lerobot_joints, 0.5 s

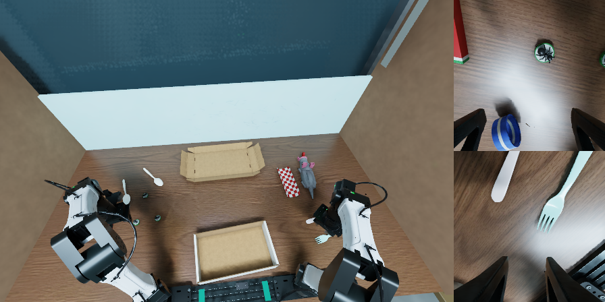R joints -32 74 53 -67 2 20, 172 -367 113, 2 -4 -100, -80 -60 1, 31. L joints 35 107 83 -71 1 24, 265 439 103, -5 -5 -100, 20 -98 4, 74. Camera -45 9 872, 65 -4 -76, -8 -100 -2
{"right_j1.pos": -32.2, "right_j2.pos": 74.4, "right_j3.pos": 53.4, "right_j4.pos": -67.0, "right_j5.pos": 1.6, "right_j6.pos": 20.1, "right_grip.pos": 34, "left_j1.pos": 35.1, "left_j2.pos": 107.2, "left_j3.pos": 82.9, "left_j4.pos": -70.7, "left_j5.pos": 1.0, "left_j6.pos": 24.2, "left_grip.pos": 81}

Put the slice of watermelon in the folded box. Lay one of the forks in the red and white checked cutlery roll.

{"right_j1.pos": -41.2, "right_j2.pos": 81.9, "right_j3.pos": 58.9, "right_j4.pos": -63.6, "right_j5.pos": 2.5, "right_j6.pos": 26.6, "right_grip.pos": 35, "left_j1.pos": 40.3, "left_j2.pos": 123.0, "left_j3.pos": 105.3, "left_j4.pos": -76.2, "left_j5.pos": 0.1, "left_j6.pos": 32.0, "left_grip.pos": 81}
